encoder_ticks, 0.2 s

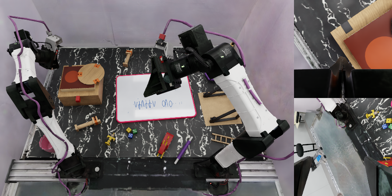R joints 37 89 114 -73 -45 21, 178 -12 389, -2 84 -54, 54 -44 -71, 91. L joints 25 122 116 -57 29 48, 474 458 161, 56 -29 -78, -49 -87 -3, 0. Camera -168 12 930, 51 -1 -86, 0 -100 1
2465,3062,3348,1223,1538,2287,91,2329,3435,3364,1399,2380,2595,0

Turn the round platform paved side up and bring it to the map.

2465,3062,3348,1223,1538,2287,91,2337,3453,3335,1424,2409,2616,0
